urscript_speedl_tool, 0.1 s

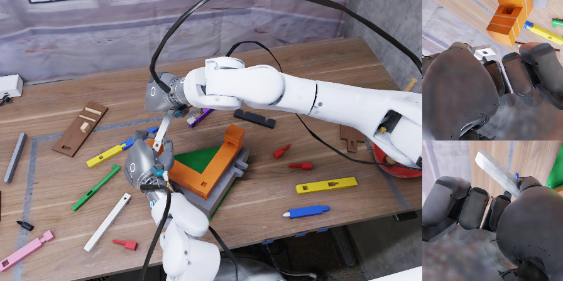R -104 660 537, 13 87 47, 91 9 -41, 15, tips -29 -145 245, -28 -170 247, -8 -135 151, 11 -139 143, 32 -146 135. L -130 688 477, 25 50 83, -96 0 29, 18, tips -20 153 238, -19 178 238, 0 141 147, 18 145 139, 35 150 128. Camera 883, 0 83 56, 100 0 0

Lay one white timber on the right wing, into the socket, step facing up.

speedl(in_tool([-0.009, -0.005, -0.010, 0.02, -0.02, -0.02]), a=5) # right
rq_move(255) # right
set_thumb([0.000, 0.000, 0.000]) # right
set_index([0.000, 0.000, 0.000]) # right
set_middle([0.000, 0.000, 0.000]) # right
set_ring([0.000, 0.000, 0.000]) # right
set_little([0.000, 0.000, 0.000]) # right
speedl(in_tool([0.014, -0.005, -0.007, 0.00, 0.00, 0.00]), a=5) # left
rq_move(169) # left
set_thumb([-0.007, -0.021, 0.009]) # left
set_index([-0.005, 0.023, 0.008]) # left
set_middle([0.000, 0.000, 0.000]) # left
set_ring([0.000, 0.000, 0.000]) # left
set_little([0.000, 0.000, 0.000]) # left
